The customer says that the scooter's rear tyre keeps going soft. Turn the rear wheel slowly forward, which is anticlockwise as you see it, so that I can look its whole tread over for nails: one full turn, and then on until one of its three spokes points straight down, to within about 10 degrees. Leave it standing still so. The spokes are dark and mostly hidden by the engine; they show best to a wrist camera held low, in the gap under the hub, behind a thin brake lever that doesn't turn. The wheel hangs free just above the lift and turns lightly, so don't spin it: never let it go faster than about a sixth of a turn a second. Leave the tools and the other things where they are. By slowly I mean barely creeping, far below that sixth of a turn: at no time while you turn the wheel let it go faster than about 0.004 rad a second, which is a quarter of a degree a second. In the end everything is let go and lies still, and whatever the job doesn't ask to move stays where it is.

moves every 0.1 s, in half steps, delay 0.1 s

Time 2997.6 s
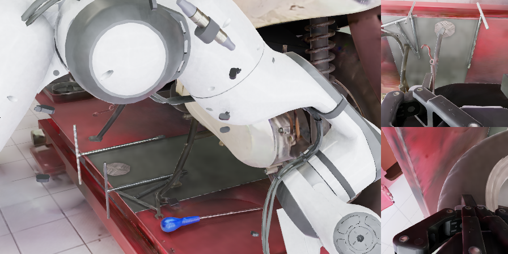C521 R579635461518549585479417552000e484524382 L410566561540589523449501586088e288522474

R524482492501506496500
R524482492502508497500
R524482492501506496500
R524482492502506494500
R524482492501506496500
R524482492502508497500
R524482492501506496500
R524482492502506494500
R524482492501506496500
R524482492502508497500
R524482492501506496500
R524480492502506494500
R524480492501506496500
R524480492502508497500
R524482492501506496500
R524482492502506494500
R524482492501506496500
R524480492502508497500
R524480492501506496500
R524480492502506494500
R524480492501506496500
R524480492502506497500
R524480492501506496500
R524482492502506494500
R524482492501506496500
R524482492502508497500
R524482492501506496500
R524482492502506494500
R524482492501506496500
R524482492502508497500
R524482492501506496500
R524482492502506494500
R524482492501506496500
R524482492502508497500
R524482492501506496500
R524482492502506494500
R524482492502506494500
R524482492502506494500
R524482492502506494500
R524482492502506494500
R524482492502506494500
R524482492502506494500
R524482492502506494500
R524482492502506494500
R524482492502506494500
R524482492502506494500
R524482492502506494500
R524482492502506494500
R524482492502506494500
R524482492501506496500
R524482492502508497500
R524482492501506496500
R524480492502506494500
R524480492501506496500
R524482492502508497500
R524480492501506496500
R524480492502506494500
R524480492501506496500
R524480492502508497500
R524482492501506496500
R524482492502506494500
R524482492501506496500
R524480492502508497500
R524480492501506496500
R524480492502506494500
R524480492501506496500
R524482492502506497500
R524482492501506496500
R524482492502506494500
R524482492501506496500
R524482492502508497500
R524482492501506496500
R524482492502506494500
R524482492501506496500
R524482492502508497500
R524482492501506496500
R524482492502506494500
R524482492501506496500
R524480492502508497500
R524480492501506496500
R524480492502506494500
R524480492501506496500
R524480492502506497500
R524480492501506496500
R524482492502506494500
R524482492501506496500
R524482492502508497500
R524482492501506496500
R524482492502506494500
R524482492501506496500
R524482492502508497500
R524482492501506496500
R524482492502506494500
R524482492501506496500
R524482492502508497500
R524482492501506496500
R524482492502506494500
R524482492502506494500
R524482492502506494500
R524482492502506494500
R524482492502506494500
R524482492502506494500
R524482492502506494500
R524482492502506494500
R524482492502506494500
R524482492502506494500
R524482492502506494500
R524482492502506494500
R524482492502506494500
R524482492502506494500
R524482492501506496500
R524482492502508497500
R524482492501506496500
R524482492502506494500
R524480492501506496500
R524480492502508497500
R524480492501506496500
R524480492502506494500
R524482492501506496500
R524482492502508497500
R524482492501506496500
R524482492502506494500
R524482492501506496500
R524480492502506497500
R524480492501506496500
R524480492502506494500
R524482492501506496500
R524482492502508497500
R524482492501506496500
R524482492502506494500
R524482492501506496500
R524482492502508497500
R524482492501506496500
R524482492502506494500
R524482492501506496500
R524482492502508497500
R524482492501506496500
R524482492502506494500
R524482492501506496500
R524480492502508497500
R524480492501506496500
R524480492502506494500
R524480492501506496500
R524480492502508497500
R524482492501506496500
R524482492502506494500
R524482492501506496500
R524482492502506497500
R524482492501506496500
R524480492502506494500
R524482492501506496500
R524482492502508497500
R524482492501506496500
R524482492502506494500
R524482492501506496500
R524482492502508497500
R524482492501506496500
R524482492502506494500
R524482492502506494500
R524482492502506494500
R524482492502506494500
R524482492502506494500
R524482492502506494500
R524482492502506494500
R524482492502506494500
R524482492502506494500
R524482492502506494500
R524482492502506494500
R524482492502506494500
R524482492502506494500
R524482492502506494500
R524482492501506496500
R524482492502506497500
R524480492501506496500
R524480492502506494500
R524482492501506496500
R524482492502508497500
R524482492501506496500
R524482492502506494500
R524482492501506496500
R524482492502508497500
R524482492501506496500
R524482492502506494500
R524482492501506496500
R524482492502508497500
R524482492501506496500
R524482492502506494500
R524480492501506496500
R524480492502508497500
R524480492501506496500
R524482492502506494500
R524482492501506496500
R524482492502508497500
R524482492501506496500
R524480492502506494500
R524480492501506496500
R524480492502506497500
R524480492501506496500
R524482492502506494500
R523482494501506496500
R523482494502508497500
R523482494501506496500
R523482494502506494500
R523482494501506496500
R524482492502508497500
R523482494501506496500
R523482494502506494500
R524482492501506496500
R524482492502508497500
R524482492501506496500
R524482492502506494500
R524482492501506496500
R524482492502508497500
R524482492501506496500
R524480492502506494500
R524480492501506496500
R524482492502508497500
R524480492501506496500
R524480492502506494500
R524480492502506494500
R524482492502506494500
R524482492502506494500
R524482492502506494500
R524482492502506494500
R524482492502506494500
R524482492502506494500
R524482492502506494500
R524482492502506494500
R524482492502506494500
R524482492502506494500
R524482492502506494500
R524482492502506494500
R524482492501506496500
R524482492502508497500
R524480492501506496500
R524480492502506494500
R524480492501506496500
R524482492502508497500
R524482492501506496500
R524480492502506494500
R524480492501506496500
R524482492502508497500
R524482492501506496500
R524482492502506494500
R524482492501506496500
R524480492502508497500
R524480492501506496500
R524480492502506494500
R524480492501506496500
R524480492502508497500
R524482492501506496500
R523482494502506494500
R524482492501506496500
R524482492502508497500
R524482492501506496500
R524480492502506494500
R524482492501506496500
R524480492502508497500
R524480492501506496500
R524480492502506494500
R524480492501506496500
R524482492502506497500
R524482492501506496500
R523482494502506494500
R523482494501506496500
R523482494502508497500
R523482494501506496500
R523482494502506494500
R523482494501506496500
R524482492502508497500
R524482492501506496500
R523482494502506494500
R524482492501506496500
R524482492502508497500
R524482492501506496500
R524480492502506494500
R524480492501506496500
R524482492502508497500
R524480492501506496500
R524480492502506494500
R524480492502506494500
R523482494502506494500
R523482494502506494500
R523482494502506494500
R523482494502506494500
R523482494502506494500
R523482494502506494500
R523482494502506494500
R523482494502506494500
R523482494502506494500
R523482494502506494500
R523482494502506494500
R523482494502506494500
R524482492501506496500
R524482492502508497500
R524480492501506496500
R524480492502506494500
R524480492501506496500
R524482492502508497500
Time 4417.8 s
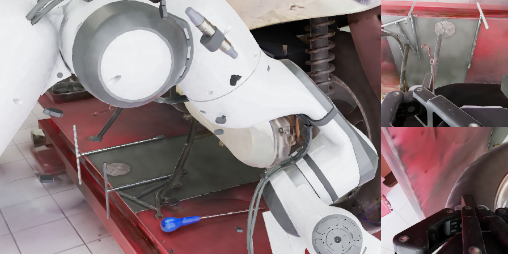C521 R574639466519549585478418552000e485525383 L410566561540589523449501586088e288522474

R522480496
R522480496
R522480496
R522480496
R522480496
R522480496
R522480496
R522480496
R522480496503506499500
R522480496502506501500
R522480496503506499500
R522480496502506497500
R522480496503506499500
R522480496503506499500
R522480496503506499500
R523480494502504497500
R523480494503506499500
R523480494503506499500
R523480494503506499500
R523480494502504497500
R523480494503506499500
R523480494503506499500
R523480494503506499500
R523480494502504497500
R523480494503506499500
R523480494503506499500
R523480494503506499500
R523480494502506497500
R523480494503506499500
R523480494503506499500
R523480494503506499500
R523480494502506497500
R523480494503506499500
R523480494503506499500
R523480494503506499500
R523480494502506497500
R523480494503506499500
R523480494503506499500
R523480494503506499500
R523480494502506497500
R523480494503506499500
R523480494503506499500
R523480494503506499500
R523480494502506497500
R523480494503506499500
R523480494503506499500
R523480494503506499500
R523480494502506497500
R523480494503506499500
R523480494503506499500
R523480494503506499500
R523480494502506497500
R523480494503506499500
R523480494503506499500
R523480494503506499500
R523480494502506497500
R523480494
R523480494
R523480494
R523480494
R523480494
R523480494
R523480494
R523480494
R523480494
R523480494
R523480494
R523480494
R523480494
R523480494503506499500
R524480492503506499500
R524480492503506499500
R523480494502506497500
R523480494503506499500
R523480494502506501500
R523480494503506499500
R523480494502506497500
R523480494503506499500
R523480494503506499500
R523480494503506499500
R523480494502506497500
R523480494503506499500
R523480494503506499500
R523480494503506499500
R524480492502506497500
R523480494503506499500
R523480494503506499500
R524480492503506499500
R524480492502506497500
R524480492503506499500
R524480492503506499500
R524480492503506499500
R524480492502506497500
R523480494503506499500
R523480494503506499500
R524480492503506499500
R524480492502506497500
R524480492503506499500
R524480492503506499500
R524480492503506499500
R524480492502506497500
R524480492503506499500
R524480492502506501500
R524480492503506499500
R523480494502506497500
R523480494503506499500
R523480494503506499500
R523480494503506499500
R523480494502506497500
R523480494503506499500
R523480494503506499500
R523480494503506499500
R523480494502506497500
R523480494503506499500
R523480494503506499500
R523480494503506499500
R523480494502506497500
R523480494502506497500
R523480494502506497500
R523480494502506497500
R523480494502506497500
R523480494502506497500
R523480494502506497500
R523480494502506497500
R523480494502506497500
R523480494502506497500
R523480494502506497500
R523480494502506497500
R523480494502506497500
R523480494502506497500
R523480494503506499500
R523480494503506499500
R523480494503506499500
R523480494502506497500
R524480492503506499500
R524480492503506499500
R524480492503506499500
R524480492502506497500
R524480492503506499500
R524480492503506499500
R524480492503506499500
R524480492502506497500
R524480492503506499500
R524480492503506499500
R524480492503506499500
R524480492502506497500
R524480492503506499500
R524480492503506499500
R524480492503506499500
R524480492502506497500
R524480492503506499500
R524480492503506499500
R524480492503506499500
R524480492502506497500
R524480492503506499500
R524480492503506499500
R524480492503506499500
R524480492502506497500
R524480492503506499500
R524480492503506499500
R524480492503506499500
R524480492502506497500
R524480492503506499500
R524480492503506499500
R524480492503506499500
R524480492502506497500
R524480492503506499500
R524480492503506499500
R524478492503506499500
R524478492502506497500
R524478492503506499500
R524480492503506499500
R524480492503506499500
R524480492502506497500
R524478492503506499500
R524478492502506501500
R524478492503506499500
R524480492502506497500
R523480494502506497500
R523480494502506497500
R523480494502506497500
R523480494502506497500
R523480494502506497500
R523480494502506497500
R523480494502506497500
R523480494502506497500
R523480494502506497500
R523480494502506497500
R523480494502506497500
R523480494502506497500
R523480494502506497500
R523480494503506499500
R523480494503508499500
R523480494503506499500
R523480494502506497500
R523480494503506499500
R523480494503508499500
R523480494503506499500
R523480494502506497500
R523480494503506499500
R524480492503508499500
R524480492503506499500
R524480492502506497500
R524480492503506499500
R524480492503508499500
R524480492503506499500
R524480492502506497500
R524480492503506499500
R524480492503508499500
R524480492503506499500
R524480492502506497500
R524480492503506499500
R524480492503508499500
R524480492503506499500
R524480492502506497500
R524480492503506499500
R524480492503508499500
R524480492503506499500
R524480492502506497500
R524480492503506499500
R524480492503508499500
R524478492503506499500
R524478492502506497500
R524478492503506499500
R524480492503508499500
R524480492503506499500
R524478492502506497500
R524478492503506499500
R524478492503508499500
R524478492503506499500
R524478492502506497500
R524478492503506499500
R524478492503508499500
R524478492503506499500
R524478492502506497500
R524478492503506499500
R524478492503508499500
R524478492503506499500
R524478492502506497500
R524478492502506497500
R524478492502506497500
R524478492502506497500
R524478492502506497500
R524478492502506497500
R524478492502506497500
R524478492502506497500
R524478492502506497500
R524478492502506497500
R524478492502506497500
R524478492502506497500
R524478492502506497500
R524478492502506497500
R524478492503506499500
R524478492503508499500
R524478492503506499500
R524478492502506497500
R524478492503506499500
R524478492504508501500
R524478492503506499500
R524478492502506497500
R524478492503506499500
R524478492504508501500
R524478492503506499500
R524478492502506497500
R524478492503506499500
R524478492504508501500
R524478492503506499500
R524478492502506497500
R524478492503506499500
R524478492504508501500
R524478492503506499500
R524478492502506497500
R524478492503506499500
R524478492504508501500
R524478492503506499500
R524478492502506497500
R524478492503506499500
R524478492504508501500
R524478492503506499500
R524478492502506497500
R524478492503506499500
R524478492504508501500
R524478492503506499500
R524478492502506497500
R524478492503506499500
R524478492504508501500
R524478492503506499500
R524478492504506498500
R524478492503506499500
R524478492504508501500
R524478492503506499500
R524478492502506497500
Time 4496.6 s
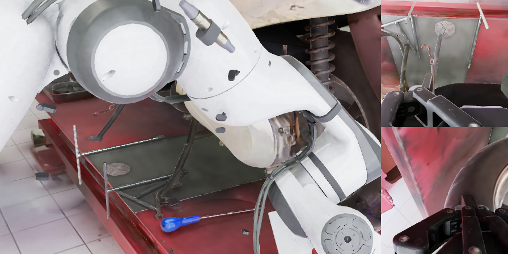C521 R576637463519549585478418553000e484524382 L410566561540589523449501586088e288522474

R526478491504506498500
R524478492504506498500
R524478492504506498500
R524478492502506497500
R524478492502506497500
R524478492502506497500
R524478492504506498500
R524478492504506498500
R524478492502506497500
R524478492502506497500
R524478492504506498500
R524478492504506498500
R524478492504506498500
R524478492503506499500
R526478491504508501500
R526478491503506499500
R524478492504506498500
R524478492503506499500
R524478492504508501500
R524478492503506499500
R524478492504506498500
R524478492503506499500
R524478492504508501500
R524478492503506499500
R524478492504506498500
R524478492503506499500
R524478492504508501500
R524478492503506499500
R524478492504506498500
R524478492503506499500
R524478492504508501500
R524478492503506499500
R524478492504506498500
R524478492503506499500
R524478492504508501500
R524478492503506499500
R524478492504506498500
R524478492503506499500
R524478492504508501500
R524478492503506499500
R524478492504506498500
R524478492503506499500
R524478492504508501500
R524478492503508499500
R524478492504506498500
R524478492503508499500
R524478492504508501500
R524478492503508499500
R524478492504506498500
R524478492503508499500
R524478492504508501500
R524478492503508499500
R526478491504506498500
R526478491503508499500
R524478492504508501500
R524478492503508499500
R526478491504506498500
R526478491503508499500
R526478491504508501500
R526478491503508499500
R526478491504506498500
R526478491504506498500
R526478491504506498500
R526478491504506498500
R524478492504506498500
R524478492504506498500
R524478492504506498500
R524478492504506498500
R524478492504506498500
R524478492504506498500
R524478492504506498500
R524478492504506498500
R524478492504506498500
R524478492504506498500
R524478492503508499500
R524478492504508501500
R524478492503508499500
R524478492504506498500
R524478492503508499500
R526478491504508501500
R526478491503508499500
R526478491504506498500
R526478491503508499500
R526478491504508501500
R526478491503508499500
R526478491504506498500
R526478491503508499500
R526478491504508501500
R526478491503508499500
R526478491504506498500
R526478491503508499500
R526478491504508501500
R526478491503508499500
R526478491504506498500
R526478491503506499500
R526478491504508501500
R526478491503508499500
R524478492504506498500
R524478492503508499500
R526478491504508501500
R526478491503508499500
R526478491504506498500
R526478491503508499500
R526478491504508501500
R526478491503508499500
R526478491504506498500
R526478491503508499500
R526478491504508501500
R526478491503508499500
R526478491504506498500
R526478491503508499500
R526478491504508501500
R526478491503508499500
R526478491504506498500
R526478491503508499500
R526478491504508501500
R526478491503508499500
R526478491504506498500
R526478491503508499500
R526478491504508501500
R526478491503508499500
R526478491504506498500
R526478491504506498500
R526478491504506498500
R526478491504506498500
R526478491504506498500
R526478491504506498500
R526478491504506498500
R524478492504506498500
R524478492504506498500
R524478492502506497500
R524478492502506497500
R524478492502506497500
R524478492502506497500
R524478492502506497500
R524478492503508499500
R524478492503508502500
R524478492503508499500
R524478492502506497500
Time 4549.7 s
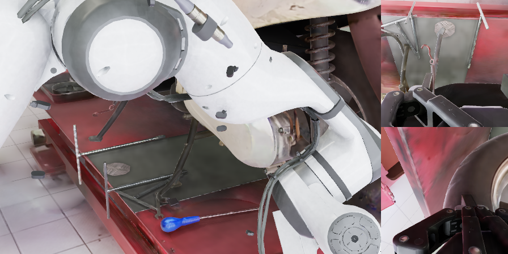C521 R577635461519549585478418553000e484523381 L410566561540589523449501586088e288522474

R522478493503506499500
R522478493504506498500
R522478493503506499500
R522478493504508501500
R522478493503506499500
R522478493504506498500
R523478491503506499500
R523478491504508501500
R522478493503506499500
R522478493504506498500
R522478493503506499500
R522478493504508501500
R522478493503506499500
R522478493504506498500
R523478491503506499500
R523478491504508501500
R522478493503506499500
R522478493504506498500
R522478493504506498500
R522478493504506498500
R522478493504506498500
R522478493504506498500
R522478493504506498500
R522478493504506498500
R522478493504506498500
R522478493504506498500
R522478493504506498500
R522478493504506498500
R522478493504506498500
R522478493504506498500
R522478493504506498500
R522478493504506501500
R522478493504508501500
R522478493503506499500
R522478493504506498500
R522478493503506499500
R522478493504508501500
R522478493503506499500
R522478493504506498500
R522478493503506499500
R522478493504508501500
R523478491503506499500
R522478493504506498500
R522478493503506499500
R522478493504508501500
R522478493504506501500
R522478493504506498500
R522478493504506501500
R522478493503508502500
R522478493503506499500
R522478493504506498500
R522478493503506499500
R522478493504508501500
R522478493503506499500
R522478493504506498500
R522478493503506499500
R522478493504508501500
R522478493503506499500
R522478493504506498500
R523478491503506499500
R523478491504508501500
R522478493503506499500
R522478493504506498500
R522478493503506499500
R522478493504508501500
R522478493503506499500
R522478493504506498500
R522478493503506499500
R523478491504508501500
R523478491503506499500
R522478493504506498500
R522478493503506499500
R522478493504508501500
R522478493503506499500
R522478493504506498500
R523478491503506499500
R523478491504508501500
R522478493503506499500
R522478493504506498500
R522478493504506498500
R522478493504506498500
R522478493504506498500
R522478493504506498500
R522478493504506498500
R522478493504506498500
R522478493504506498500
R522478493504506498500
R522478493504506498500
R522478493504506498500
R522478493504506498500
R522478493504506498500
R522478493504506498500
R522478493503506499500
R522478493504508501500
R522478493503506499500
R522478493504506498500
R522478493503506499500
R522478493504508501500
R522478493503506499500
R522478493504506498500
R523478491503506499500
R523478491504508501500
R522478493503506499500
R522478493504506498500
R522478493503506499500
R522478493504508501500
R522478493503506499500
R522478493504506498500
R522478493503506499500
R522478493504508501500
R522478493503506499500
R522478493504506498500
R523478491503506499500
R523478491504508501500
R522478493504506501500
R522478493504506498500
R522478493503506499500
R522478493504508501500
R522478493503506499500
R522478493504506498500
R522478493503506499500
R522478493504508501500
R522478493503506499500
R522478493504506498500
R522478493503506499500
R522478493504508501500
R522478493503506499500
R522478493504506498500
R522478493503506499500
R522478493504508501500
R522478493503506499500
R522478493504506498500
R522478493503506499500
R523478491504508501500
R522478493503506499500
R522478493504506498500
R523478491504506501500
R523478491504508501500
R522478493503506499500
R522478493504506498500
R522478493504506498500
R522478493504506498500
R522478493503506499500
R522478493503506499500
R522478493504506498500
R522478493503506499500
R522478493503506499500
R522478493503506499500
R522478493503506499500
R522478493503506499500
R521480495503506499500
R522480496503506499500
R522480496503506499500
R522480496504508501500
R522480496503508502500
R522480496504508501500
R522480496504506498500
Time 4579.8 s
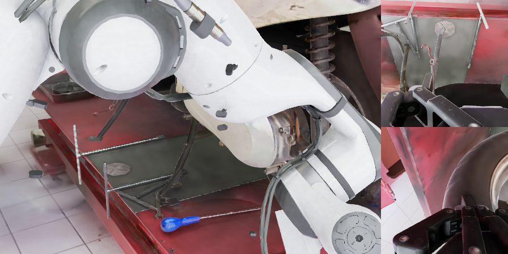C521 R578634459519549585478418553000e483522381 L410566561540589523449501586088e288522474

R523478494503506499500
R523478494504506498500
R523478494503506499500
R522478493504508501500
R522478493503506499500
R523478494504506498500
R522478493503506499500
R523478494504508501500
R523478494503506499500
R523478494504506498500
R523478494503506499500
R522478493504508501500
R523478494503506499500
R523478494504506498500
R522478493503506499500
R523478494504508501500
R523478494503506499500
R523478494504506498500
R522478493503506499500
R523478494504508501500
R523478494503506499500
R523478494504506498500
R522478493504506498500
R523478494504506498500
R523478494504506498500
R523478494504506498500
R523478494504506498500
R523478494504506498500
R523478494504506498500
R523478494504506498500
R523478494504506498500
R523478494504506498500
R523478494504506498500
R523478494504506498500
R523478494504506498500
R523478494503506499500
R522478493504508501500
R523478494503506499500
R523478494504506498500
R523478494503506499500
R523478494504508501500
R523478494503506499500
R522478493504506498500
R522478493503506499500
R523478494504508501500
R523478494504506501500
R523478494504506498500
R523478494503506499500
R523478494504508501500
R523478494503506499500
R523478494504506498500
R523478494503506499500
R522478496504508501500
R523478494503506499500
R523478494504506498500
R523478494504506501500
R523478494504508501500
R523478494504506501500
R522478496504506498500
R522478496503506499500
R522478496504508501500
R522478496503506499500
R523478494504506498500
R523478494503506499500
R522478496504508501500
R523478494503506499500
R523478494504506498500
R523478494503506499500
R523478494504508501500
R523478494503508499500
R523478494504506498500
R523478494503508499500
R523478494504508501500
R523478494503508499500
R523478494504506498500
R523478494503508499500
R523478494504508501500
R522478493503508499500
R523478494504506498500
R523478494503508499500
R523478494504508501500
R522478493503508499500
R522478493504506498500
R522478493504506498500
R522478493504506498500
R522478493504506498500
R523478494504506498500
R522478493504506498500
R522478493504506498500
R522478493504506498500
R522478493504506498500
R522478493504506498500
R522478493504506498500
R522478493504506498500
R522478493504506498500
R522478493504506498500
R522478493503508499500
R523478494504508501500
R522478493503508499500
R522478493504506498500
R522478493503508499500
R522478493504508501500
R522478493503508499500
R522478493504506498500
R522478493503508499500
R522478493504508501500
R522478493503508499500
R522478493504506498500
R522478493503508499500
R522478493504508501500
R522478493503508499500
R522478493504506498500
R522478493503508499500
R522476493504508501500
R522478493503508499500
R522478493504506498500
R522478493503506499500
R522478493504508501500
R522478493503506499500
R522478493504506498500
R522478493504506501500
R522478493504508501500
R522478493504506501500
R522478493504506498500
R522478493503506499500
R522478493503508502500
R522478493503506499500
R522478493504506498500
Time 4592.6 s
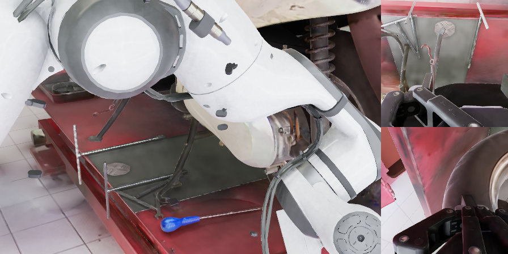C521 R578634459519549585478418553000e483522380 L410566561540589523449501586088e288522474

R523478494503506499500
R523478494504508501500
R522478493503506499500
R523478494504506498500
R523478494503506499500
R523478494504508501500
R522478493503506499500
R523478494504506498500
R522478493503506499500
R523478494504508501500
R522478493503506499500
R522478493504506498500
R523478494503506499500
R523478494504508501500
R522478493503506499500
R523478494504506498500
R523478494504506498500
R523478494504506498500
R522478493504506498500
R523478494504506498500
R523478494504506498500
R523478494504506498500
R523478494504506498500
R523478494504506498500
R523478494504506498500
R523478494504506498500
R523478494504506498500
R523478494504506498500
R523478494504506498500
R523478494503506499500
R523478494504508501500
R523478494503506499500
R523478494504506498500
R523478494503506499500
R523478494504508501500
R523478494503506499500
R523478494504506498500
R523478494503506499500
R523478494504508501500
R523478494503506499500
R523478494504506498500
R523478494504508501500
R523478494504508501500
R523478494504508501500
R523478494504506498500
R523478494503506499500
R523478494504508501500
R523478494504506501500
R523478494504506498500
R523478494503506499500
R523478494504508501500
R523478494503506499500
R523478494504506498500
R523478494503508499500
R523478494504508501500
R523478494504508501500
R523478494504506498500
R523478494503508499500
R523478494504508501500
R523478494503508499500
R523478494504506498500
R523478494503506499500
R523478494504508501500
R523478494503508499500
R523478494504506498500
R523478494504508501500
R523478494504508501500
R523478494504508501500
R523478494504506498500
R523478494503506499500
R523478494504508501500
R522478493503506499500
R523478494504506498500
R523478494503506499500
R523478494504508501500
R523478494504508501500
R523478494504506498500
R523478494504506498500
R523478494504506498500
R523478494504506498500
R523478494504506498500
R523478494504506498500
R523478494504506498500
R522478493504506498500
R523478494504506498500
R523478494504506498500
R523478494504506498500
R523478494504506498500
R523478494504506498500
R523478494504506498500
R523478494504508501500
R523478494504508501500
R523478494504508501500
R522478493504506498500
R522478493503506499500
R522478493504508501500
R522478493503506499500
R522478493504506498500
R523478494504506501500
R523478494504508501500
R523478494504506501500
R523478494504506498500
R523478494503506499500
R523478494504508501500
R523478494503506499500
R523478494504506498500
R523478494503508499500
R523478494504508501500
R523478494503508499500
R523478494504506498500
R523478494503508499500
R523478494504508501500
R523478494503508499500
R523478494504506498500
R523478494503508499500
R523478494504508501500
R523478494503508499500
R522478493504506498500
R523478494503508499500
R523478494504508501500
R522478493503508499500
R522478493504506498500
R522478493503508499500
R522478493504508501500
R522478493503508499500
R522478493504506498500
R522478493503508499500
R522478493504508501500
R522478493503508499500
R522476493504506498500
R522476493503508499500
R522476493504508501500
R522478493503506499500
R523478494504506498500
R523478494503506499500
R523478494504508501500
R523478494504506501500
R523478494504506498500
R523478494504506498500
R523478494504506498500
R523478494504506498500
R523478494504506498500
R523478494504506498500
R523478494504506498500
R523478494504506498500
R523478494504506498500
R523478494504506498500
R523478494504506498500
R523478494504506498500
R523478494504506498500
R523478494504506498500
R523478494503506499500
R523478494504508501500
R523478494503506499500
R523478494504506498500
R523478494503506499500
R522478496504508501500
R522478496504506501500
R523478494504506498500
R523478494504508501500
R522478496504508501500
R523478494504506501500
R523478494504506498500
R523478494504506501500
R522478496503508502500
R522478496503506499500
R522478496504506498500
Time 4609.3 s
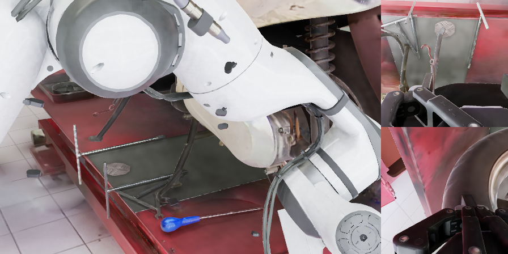C521 R579633458519549585478418553000e483522380 L410566561540589523449501586088e288522474

R522478496503506499500
R522478496504508501500
R522478496503506499500
R523478494504506498500
R522478496503506499500
R522478496504508501500
R523478494503506499500
R523478494504506498500
R523478494503506499500
R522478496504508501500
R523478494503506499500
R523478494504506498500
R522478496503506499500
R522478496504508501500
R522478496503506499500
R523478494504506498500
R523478494503506499500
R522478496504508501500
R523478494503506499500
R523478494504506498500
R522478496503506499500
R522478496504508501500
R522478496503506499500
R523478494504506498500
R523478494503506499500
R522478496504508501500
R522478496503506499500
R522478496504506498500
R522478496503506499500
R523478494504508501500
R522478496503506499500
R523478494504506498500
R523478494504506498500
R522478496504506498500
R522478496504506498500
R522478496504506498500
R522478496504506498500
R522478496504506498500
R522478496504506498500
R523478494504506498500
R522478496504506498500
R522478496504506498500
R522478496504506498500
R522478496504506498500
R522478496504506498500
R522478496503506499500
R522478496504508501500
R522478496503506499500
R523478494504506498500
R523478494503506499500
R523478494504508501500
R523478494503506499500
R523478494504506498500
R523478494503506499500
R522478496504508501500
R522478496503506499500
R522478496504506498500
R522478496503506499500
R522478496504508501500
R523478494503506499500
R523478494504506498500
R523478494503506499500
R522478496504508501500
R522478496504506501500
R522478496504506498500
R522478496504506501500
R522478496504508501500
R523478494504506501500
R523478494504506498500
R523478494504506501500
R522478496504508501500
R522478496503506499500
R522478496504506498500
R522478496503506499500
R522478496504508501500
R522478496503506499500
R522478496504506498500
R522478496503506499500
R522478496504508501500
R522478496503506499500
R523478494504506498500
R522478496503506499500
R522478496504508501500
R523478494503506499500
R523478494504506498500
R523478494503506499500
R522478496504508501500
R522478496503508499500
R522478496504506498500
R522478496503508499500
R523478494504508501500
R522478496503508499500
R522478496504506498500
R522478496504506498500
R522478496504506498500
R522478496504506498500
R522478496504506498500
R522478496504506498500
R522478496504506498500
R522478496504506498500
R522478496504506498500
R522478496504506498500
R522478496504506498500
R522478496504506498500
R522478496504506498500
R522478496504506498500
R522478496503508499500
R522478496504508501500
R523478494503508499500
R523478494504506498500
R523478494503508499500
R523478494504508501500
R523478494503508499500
R523478494504506498500
R523478494503508499500
R523478494504508501500
R523478494503508499500
R523478494504506498500
R523478494503506499500
R523478494504508501500
R523478494503508499500
R523478494504506498500
R523478494504508501500
R523478494504508501500
R523478494504508501500
R523478494504506498500
R523478494503506499500
R523478494504508501500
R523478494503506499500
R523478494504506498500
R523478494504508501500
R523478494504508501500
R523478494504508501500
R523478494504506498500
R523478494504506501500
R523478494504508501500
R523478494503506499500
R523478494504506498500
R523478494503506499500
R523478494504508501500
R523478494503508499500
R523478494504506498500
R523478494503508499500
R523478494504508501500
R523478494503508499500
R523478494504506498500
R523478494503508499500
R523478494504508501500
R523478494503508499500
R523478494504506498500
R523478494503508499500
R523478494504508501500
R523478494503508499500
R523478494504506498500
R523478494504506498500
R523478494504506498500
R523478494504506498500
R523478494504506498500
R523478494504506498500
R523478494504506498500
R523478494504506498500
R523478494504506498500
R523478494504506498500
R523478494504506498500
R523478494504506498500
R523478494504506498500
R523478494504506498500
R523478494503508499500
R523478494504508501500
R523478494503508499500
R523478494504506498500
R523476494503508499500
R523478494504508501500
R523476494503508499500
R523476494504506498500
R523476494503508499500
R523478494504508501500
R523478494503506499500
R523476494504506498500
R523478494503506499500
R523478494504508501500
R523478494504508501500
R523478494504506498500
R523478494504508501500
R523478494504508501500
R523478494504508501500
R523478494504506498500
R523478494504506501500
R523478494504508501500
R523478494503506499500
R523478494504506498500
R523478494503506499500
R522478496504508501500
R522478496503508499500
R522478496504506498500
R522478496503508499500
R522478496504508501500
R522478496503508499500
R523478494504506498500
R523478494503508499500
R523478494504508501500
R523478494503508499500
R523478494504506498500
R523478494503508499500
R523478494504508501500
R523478494503508499500
R523478494504506498500
R523478494503508499500
R523478494504508501500
R523478494503508499500
R523478494504506498500
R523478494503508499500
R523476494504508501500
R523478494503508499500
R523478494504506498500
R523476494504506498500
R523476494504506498500
R523476494504506498500
R523478494504506498500
R523478494504506498500
R523478494504506498500
R523478494504506498500
R523478494504506498500
R523478494504506498500
R523478494504506498500
R523478494504506498500
R523478494504506498500
R523478494504506498500
R523478494503506499500
R523478494504508501500
R523478494503506499500
R523478494504506498500
R523478494503508499500
R523478494504508501500
R523478494504508501500
R523478494504506498500
R523478494503508499500
R523478494504508501500
R523478494503508499500
R523476494504506498500
R523476494503508499500
R523476494504508501500
R523478494503506499500
R523478494504506498500
R523478494503506499500
R523478494504508501500
R523478494504506501500
R523478494504506498500
R522478496504506501500
R522478496504508501500
